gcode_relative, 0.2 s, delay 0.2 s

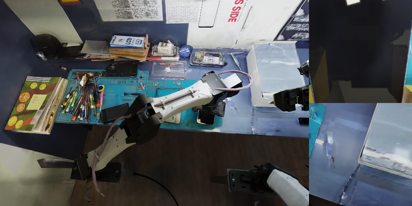R 258 -362 227, 53 17 -83, 29 -96 -1, 93. L 272 -142 26, 8 -10 -99, -20 -98 8, 69. Camera -4 3 739, 39 11 -91, 7 -99 -9

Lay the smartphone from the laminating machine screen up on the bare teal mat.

T1 G91 G1 X0.0 Y0.0 Z0.0 A0.0 B0.0 C0.0 S94.0
T2 G91 G1 X-0.3 Y-0.4 Z0.8 A0.0 B0.0 C0.0 S57.9
